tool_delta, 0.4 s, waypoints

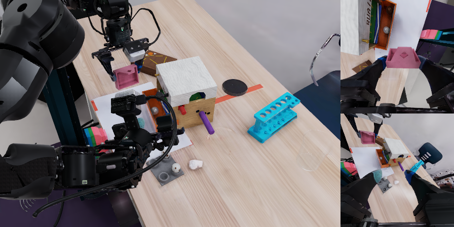R -32 547 498, 26 37 89, 92 -37 -12, 55. L -125 628 738, 8 96 -25, -83 -8 -56, 66. Camera 771, 0 73 69, 100 0 0

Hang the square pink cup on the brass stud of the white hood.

R502502505509510481499 L563510483496510523460
